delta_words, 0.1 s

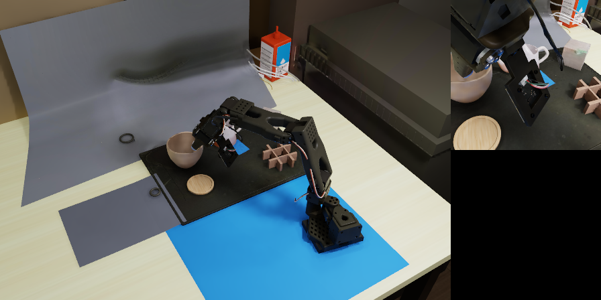R -70 661 758, -45 85 26, 46 -2 89, 9. Camera 758, 0 66 75, 100 0 0

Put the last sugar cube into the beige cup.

R left 7 away 16 tipaway 2 cw 1 tipleft 3 close 9
